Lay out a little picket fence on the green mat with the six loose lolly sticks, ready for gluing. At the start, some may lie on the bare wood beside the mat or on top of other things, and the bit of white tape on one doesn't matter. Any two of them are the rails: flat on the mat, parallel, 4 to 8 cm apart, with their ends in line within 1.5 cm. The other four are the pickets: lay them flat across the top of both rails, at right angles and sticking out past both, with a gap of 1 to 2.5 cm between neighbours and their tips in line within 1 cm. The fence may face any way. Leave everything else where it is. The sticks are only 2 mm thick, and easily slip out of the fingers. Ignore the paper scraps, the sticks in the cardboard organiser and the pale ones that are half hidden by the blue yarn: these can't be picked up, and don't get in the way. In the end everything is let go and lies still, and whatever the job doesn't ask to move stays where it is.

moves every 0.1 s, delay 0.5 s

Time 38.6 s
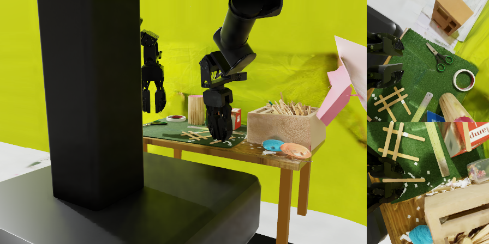C512 R531576532511599511566501425009e536460460 L472559563501599513600500497019e403445557

R497483505500492500492
R495479509501484501492
R493483516502477501492e527495510
R492489519502473501492e528493520
R491494519502470501492
R493498517501470501492
R494499516500471500492
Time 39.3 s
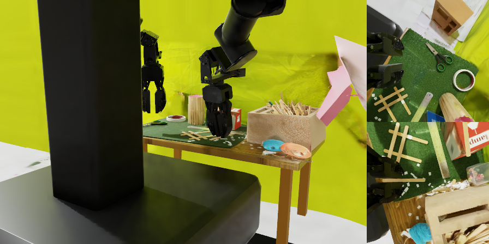C512 R530571532510599511572500430009e538459459 L472559563501599513600500497019e403445557

R494498517501471500492
R491498518501471501492
R492499516500471500492
R493501517500471500492
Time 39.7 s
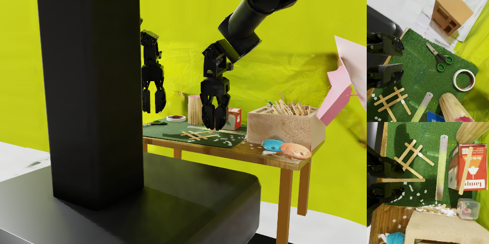C512 R526568538502599516593504463009e548457466 L472559563501599513600500497019e403445557

R493502517500470500492
R496507514500475500492
R497512512500480500492
R501513505500489499492
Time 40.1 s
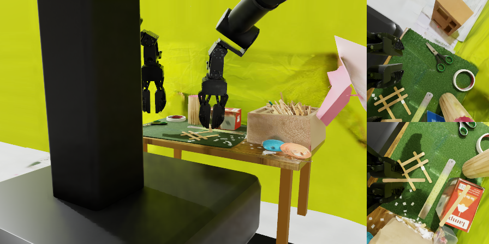C512 R522568544493599516600506504009e552453479 L472559563501599513600500497019e403445557

R503510502500497498492
R503506500
hold
hold
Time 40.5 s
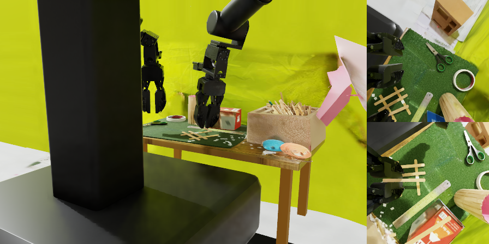C512 R518570551486598512591508541009e551448492 L472559563501599513600500497019e403445557

hold
hold
R500502500
R502503500500499500492
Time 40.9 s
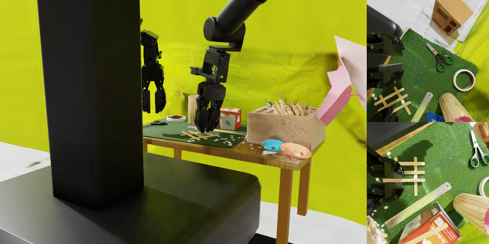C512 R519573552486598511589507546009e548448495 L472559563501599513600500497019e403445557

R502504500
R501504501
R501502501
hold
hold
